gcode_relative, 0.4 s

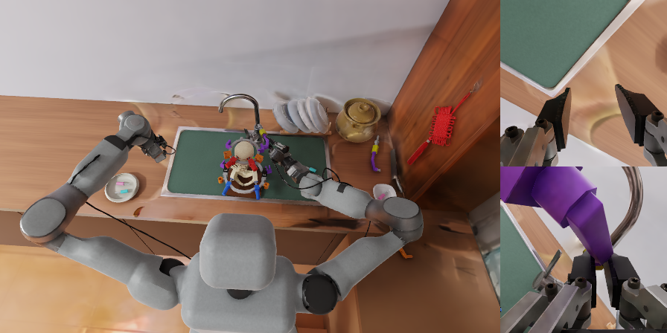R 647 -55 220, 80 60 -2, 47 -60 65, 12. L 537 383 242, 42 8 -90, -61 76 -22, 38. Camera -163 -35 1227, 55 3 -84, 6 -100 0

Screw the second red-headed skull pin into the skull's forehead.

T1 G91 G1 X-10.0 Y-3.5 Z-17.0 A-5.2 B15.8 C-0.9 S0.3
T2 G91 G1 X0.0 Y0.0 Z0.0 A0.0 B0.0 C0.0 S39.0
